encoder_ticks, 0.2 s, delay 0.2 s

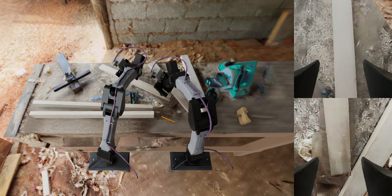R joints 14 110 83 -38 -19 -41, 413 -91 77, 31 42 -85, 85 -52 6, 73. L joints -18 134 112 -45 -49 -71, 535 168 74, 49 64 -60, 85 -50 16, 73. Camera -98 6 953, 46 1 -89, 0 -100 -1
2209,3297,2994,1614,1826,1581,73,1845,3570,3327,1542,1491,1241,73

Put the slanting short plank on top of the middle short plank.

2218,3321,2997,1650,1809,1574,72,1840,3613,3375,1548,1458,1211,72
